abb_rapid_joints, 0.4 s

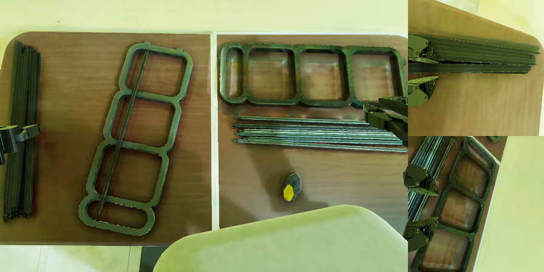R joints -4 -15 -9 -134 49 76 85, 450 -309 181, 64 31 -71, 43 -90 -1, 36. L joints 21 58 19 -100 76 54 17, 390 532 23, 49 8 -87, 18 -98 0, 21. Camera 152 49 846, 29 2 -96, 7 -100 0
T_ROB_R: MoveAbsJ [-3.6,-15.5,-9.4,-133.6,49.0,75.9,85.5], vmax, fine, tool0;
T_ROB_R: g_MoveTo 36.0;
T_ROB_L: MoveAbsJ [21.2,58.0,19.1,-99.8,75.6,54.3,17.4], vmax, fine, tool0;
T_ROB_L: g_MoveTo 21.2;

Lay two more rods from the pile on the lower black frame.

T_ROB_R: g_MoveTo 36.2;
T_ROB_L: MoveAbsJ [21.0,57.8,18.4,-99.5,75.2,53.9,17.2], vmax, fine, tool0;
T_ROB_L: g_MoveTo 20.5;
